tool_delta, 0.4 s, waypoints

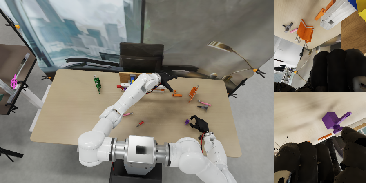R 444 1210 441, -78 50 38, -44 0 -90, 27, tips -23 -133 204, -18 -165 198, -21 -125 110, -6 -125 109, 8 -117 98. L 250 989 633, 54 79 -30, 41 6 91, 93, tips -69 79 201, -51 214 202, -19 123 108, -9 124 93, 8 116 92. Camera 1262, 2 86 50, 100 -2 0

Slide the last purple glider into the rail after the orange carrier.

R499500521500500500498l500500500 L500500500500500500501t501500500i501499500l500500500
